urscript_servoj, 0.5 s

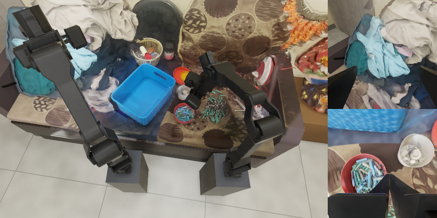R joints 20 94 69 -50 -21 -40, 300 -54 82, 9 42 -90, 90 -43 -11, 0. L joints 33 76 105 -60 0 0, 288 419 397, 72 48 -51, 55 -83 -1, 85. Camera -177 48 849, 47 2 -88, 4 -100 -1
servoj([0.3464, 1.6442, 1.1980, -0.8796, -0.3728, -0.7033]) # right
rq_move(255) # right
servoj([0.5803, 1.3219, 1.8309, -1.0457, -0.0068, 0.0052]) # left
rq_move(3) # left

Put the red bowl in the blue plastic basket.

servoj([0.3298, 1.6207, 1.1058, -0.8121, -0.3848, -0.7248]) # right
